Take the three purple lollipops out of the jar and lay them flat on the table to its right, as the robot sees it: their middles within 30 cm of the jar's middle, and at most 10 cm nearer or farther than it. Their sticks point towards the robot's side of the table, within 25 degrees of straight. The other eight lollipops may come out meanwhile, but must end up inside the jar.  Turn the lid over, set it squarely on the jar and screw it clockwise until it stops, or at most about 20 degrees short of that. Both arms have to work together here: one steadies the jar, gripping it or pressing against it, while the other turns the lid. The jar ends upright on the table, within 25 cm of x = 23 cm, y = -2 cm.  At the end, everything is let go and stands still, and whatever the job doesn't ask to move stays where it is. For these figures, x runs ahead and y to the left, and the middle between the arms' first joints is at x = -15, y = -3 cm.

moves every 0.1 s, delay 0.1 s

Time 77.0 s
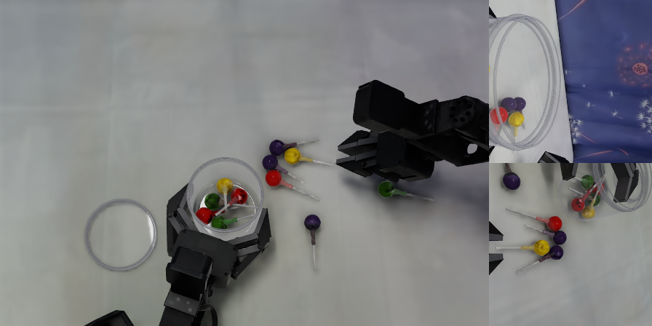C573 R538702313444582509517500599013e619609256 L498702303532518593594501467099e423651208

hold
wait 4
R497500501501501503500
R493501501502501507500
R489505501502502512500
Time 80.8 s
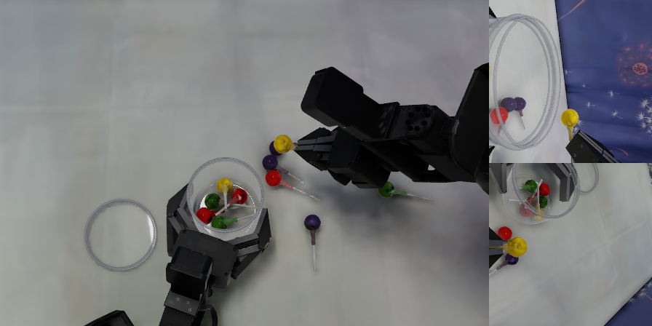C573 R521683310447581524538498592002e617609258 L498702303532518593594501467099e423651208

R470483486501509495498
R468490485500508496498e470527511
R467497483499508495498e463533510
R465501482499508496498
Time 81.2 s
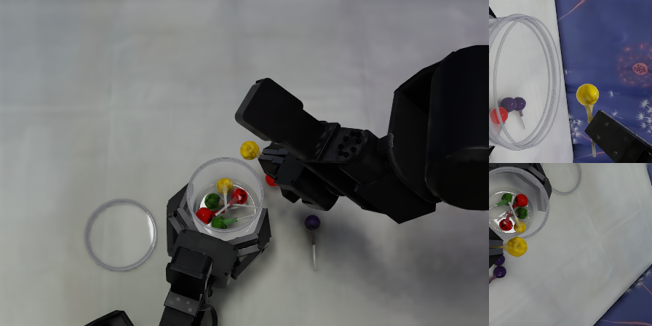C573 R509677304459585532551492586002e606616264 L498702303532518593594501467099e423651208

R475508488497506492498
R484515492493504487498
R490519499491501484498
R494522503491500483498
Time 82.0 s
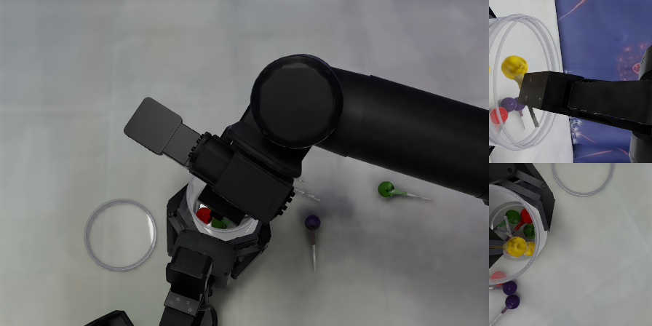C573 R499692298496599516553488584002e572621276 L498702303532518593594501467099e423651208

R501512506500500496514
R499504502500500498508
R499489501502500502505
R499477501503500504500
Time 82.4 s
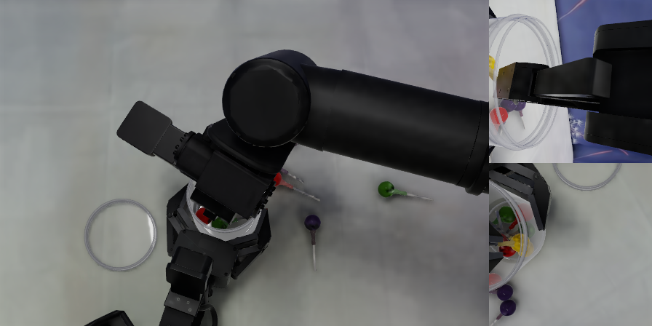C573 R499695299500599516552486584010e570618279 L498702303532518593594501467099e423651208

R500468503506501510500e531489501
R498465503509500515500e541493495
R510470502508499515500
R518475499506499514500
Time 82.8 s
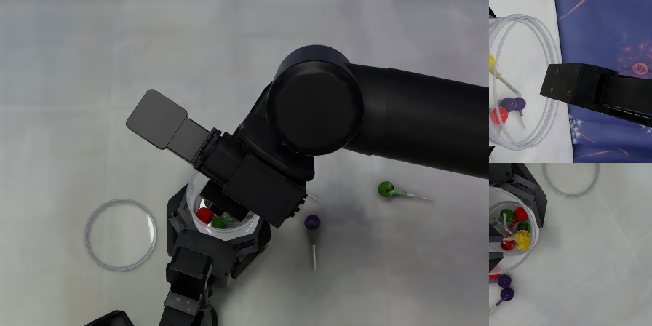C573 R499682300483595525554488583010e583616277 L498702303532518593594501467099e423651208

R529487499503500508500
R533495498501499504500
R536499499501498503500
R523500500
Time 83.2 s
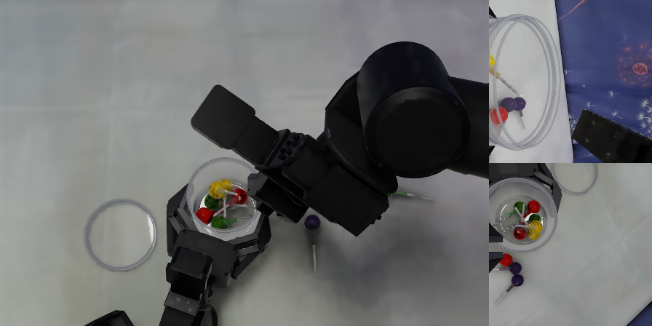C573 R512679300473593527553491584010e599615270 L498702303532518593594501467099e423651208

R519510499500498503500
R520521498500496507500
R526525498500496507500
R523526496500496507500
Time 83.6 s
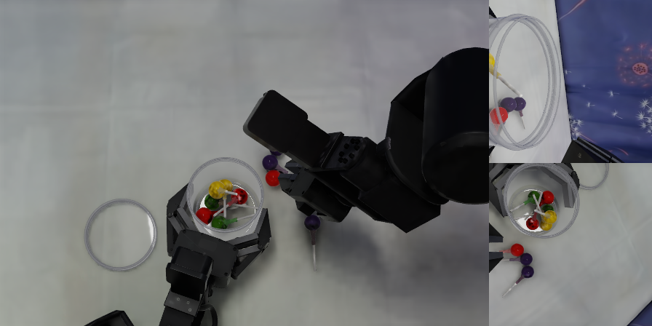C573 R519684301466590527550493586010e609614264 L498702303532518593594501467099e423651208

R518526496500496506500
R516525495500496505500
R513520497500497504500e511503483
R512517497500499503500e508503486
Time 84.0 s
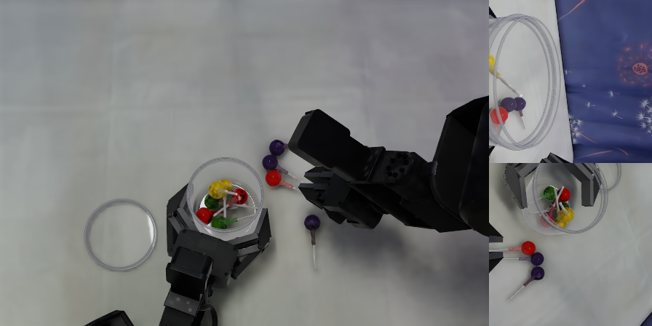C573 R526693301456587525545497589010e617612255 L498702303532518593594501467099e423651208

R508513498500499503500
R508511499499499502500
R506509500500499502500
R505507500
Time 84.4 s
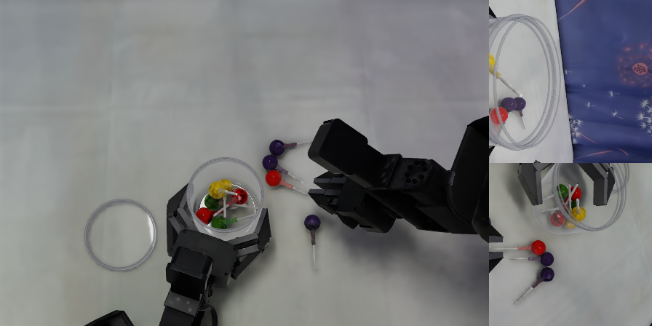C573 R528698300452585524543499590010e619613251 L498702303532518593594501467099e423651208

R505507498500500501500
R504506499500499501500
R505507499499499501500
R504506500
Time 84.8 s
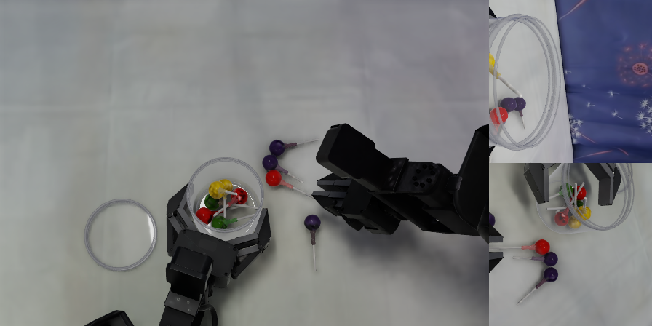C573 R530700300450584523542499591010e620613250 L498702303532518593594501467099e423651208

R504504500
R502501500
hold
hold
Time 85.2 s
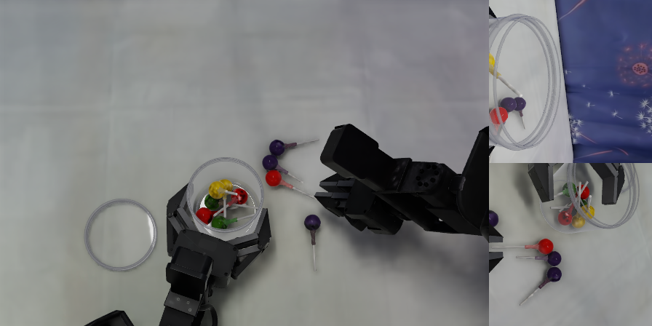C573 R531701300450584523541500591010e620613250 L498702303532518593594501467099e423651208

hold
R494504504501500501505
R486508507501500501505
R482517506
R483524507
R489522504
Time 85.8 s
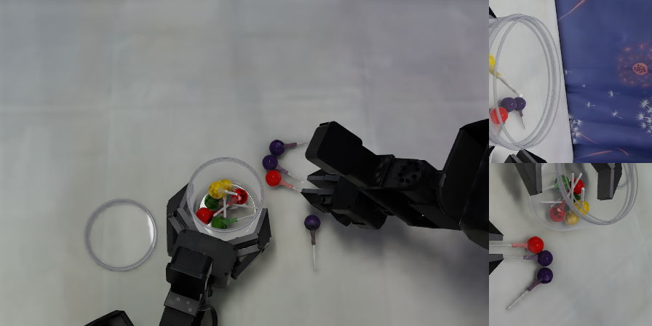C573 R525707303450583524542499591014e616617252 L498702303532518593594501467099e423651208

R494516500
R498509500
R498505499
R498502500500500500485
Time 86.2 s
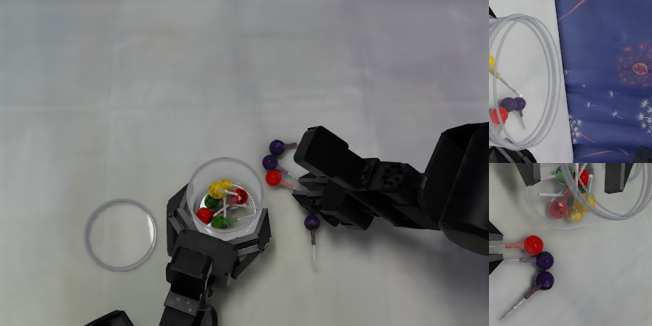C573 R524712304450583524542499591014e613620253 L498702303532518593594501467099e423651208

R498501499500500500485
R499500499500500500493
hold
hold
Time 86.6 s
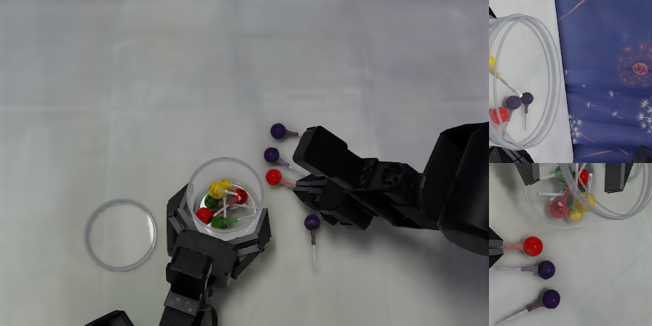C573 R524712304450583524542499591002e613621253 L498702303532518593594501467099e423651208

hold
R499495499
R499490499
R501474502498500495498
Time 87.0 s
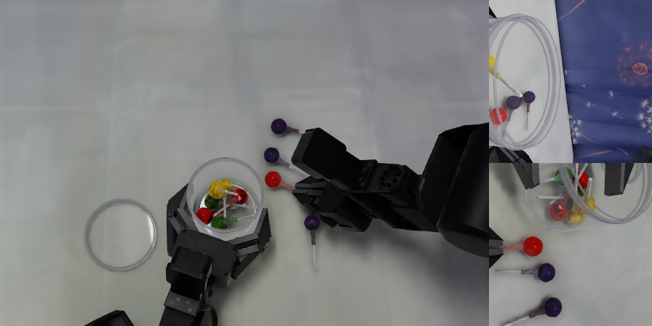C573 R524711303450583523542500591002e613620254 L498702303532518593594501467099e423651208

R502461503496500491498
R498460508498499492498
R497470507498499494498e492497513
R497484504499500497498e494502505
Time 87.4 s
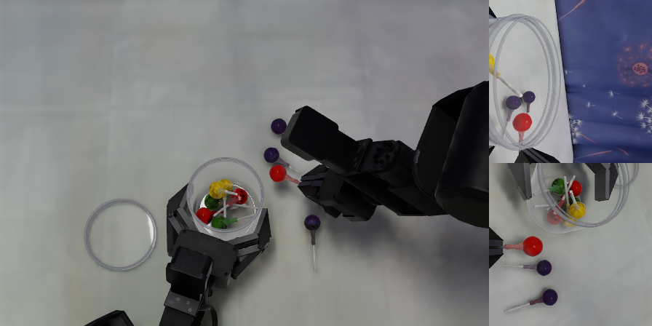C573 R525699303460590518542500591002e612616258 L498702303532518593594501467099e423651208

R496493503
hold
hold
hold
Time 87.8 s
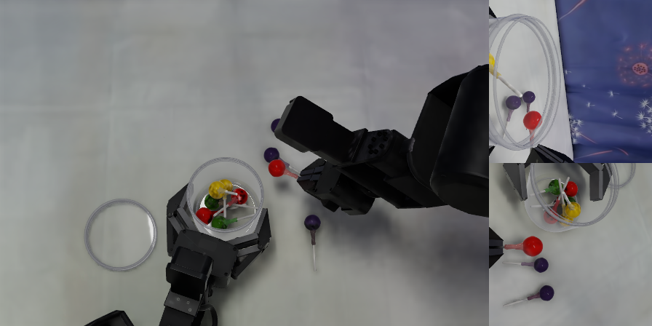C573 R524697303461591518542500591002e611616260 L498702303532518593594501467099e423651208

R499488500499500498498
R500478500499500497498
R498459505499499495498
R500449503498500493498
R486452504499500493498
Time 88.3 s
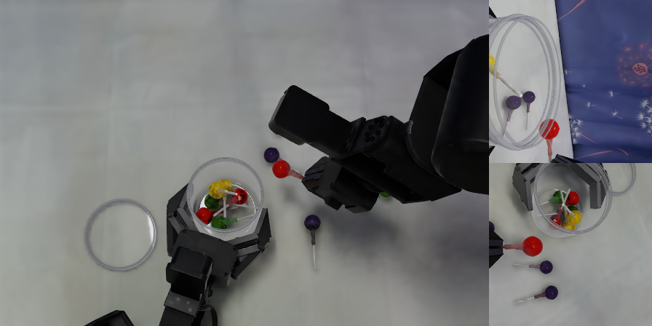C573 R525686301468594513542501591002e608614264 L498702303532518593594501467099e423651208

R476465500498500492498
R467483496498499494498
R466496496498500495498e468485527
R467503492497500494498e469478526
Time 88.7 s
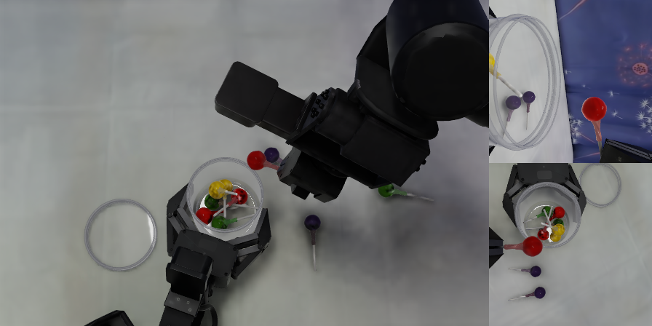C573 R512675298478597509541501591002e593613275 L498702303532518593594501467099e423651208

R484502499500500495498
R483505498499500494498
R475510494496501491498
R478508495497500493498e467482516
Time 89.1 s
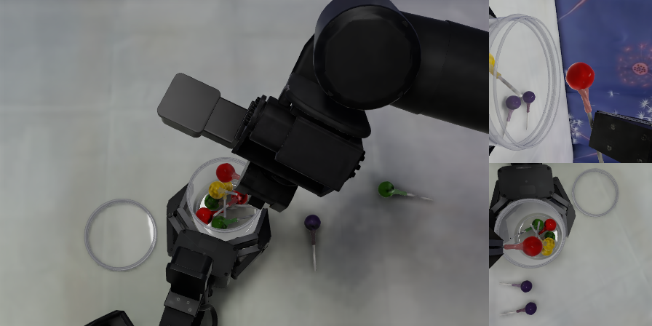C573 R503677295487599506541500591002e581607282 L498702303532518593594501467099e423651208

R492518502496500490498e468482513
R499529505494500486498
R499521502496500490498
R500520503498501493498
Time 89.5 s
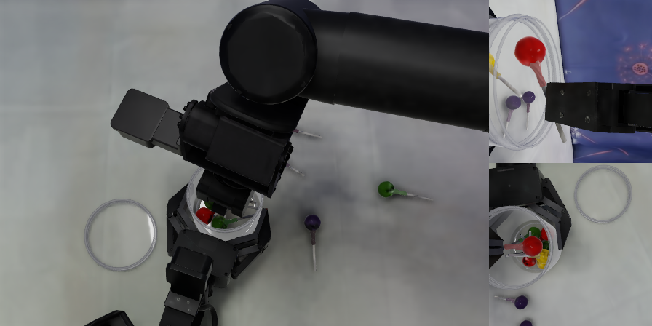C573 R500685295501600499541500591002e566604286 L498702303532518593594501467099e423651208

R500526504497501493498e471496502
R499522500497500495514e477493502
R502509505501500497508
R501494505502500501505
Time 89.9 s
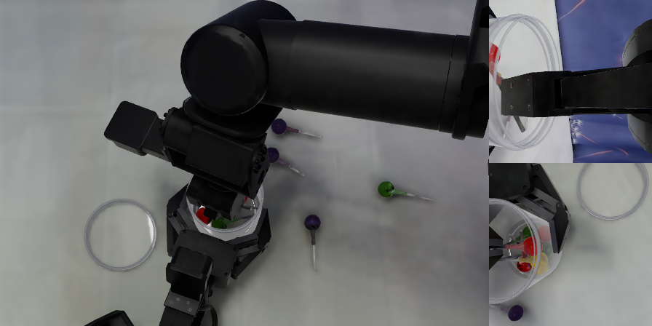C573 R500692295508600496541500591010e560602286 L498702303532518593594501467099e423651208

R500485503503500504500
R505471505505501509500
R510462506507501512500e551480501
R522472510506501511504e554484496
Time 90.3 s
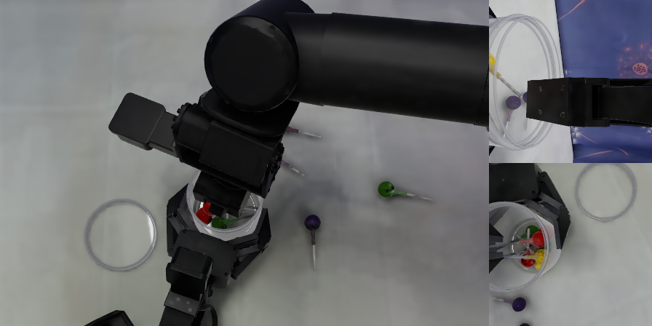C573 R501685296499600501541500591010e568600286 L498702303532518593594501467099e423651208

R531485512505501509500
R532494511504502507500
R529501509505502509500
R528508509506502512500
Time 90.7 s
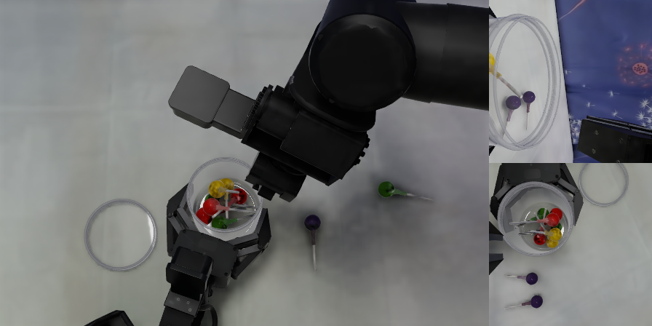C573 R513679302484598510542498591014e591598281 L498702303532518593594501467099e423651208

R524516505507503514500
R517521503508503516500
R514525499507502516500
R515526498507503516500
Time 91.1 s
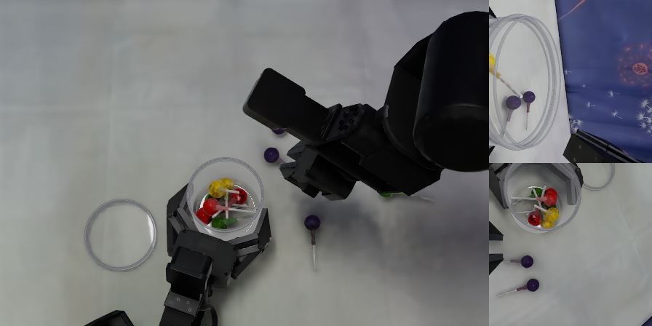C573 R520686306462590522546497589014e609603268 L498702303532518593594501467099e423651208

R515526498507503516500
R516525498506503513500
R512518497503502508500
R511515498502501507500
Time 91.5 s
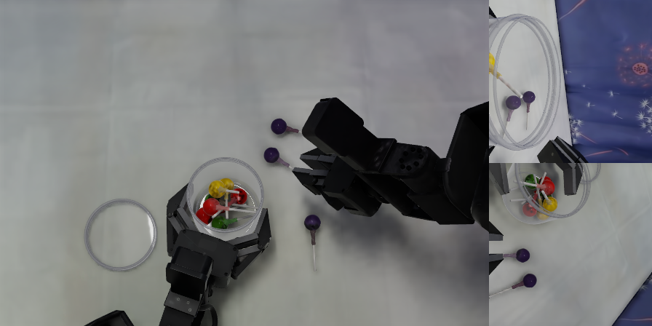C573 R523693306447579531548498587014e619607257 L498702303532518593594501467099e423651208

R509513502504501508500
R511515500503502506500
R509512499502502505500
R507509501502502504500
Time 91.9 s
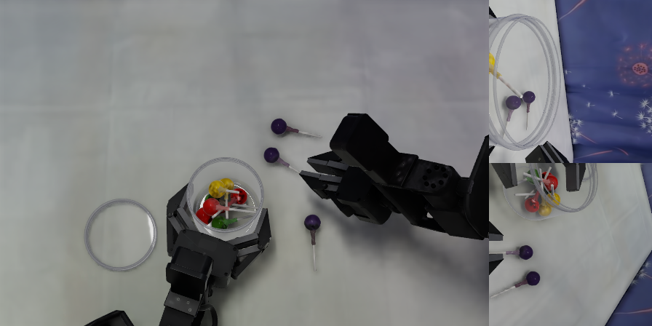C573 R526698307439570536550499587014e621610252 L498702303532518593594501467099e423651208

R506507500
R505506500501500501500
R505505501502500503500
R506507501502501503500
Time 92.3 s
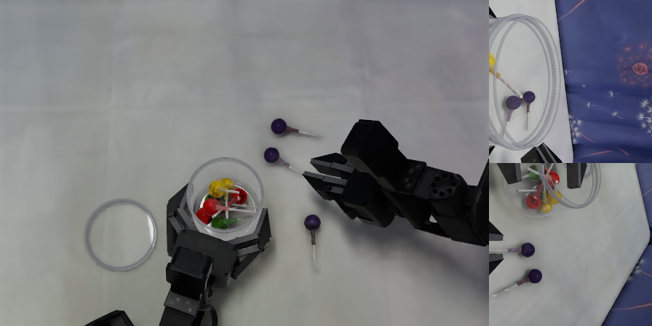C573 R527699307437568538550499586014e621611250 L498702303532518593594501467099e423651208

R507508500501501503500
R505506500
R504504500
Re501503495
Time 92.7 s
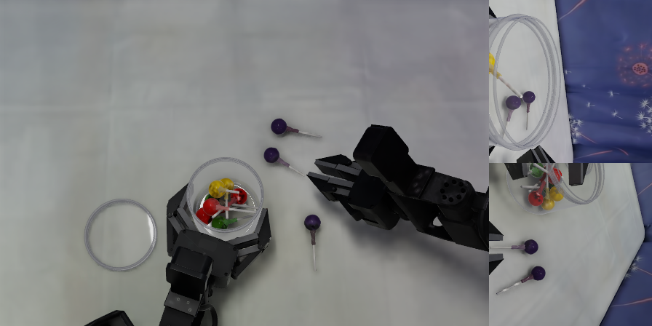C573 R528702307435565539551500586014e622612249 L498702303532518593594501467099e423651208

Re501503496
hold
hold
hold
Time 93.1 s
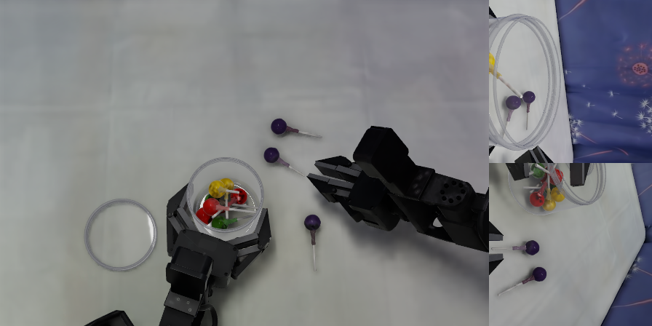C573 R528702307434565539551500586014e622613248 L498702303532518593594501467099e423651208

hold
hold
hold
hold
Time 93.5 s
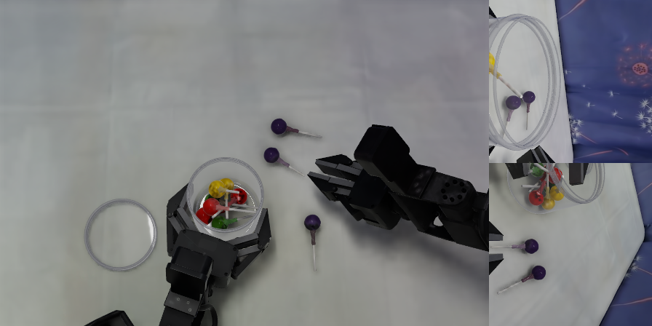C573 R529701307434565539551500586014e621613248 L498702303532518593594501467099e423651208

R493503504
R485506509
R478513513
R478519515
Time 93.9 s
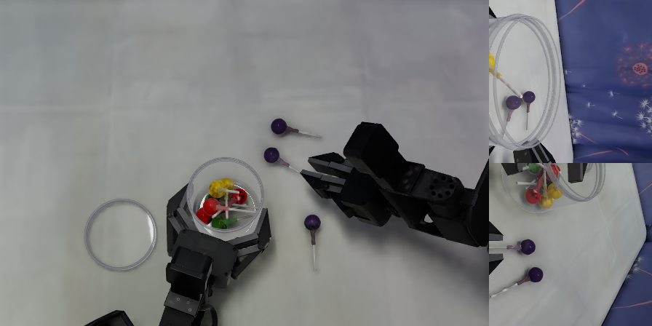C573 R525704309435565539551500586014e619615250 L498702303532518593594501467099e423651208

R485518509
R491515504
R497510501
R497505499
